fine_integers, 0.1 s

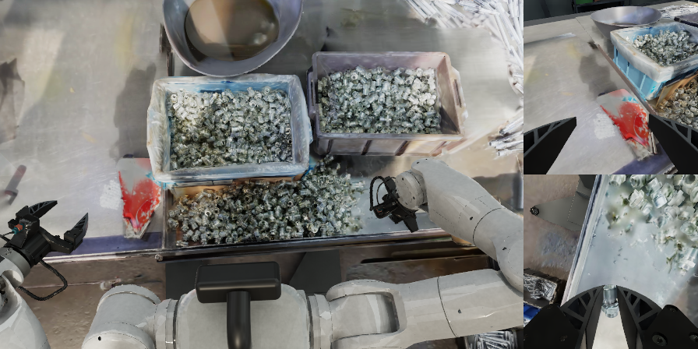R 266 -390 68, -2 1 -100, 94 35 -1, 14. L 258 406 229, 75 -32 -58, -40 -91 -2, 90. Camera 17 -37 1169, 32 -1 -95, -4 -100 -1
26595,-39025,6785,-17777,-25696,59,1446,25778,40589,22859,25944,-5647,13379,8980

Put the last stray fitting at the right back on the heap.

26594,-39115,7153,-17793,-25704,112,0,25778,40589,22859,25944,-5647,13379,8980
